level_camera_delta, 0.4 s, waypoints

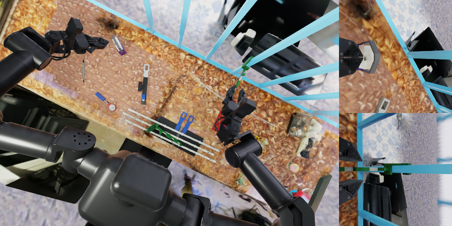R 324 782 95, 37 57 73, 89 0 -45, 33. L -326 855 341, 59 76 29, 44 0 -90, 0. Camera 996, 0 100 -2, 100 0 0

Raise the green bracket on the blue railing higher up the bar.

R512523529500500500498
